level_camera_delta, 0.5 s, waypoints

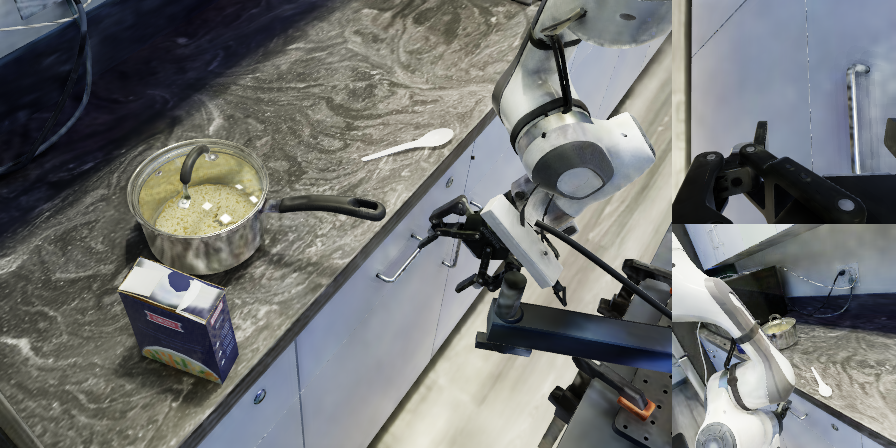R 157 814 637, -67 74 -4, -66 -57 49, 85. Camera 699, 0 75 67, 100 0 0

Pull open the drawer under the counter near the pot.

R499514503501500499501
